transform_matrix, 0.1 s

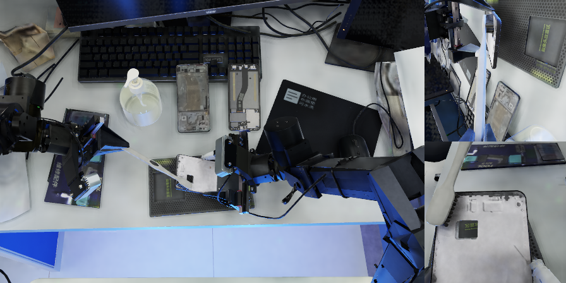R 271 -14 54, 2 90 -44, 100 -4 -3, 74. L 298 150 152, 9 -83 -55, -8 54 -84, 7. Camera -2 -4 866, 39 -2 -92, -1 -100 1
right matrix: 0.041 0.999 0.021 0.271 0.439 -0.037 0.898 -0.014 0.898 -0.028 -0.440 0.054; gripper: 0.074
left matrix: -0.993 -0.082 0.086 0.298 -0.117 0.542 -0.832 0.150 0.022 -0.837 -0.548 0.152; gripper: 0.007

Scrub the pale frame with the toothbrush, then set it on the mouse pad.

right matrix: 0.042 0.999 0.022 0.271 0.440 -0.039 0.897 -0.014 0.897 -0.028 -0.441 0.054; gripper: 0.033
left matrix: -0.982 0.014 0.190 0.330 -0.150 0.555 -0.819 0.152 -0.117 -0.832 -0.542 0.154; gripper: 0.000
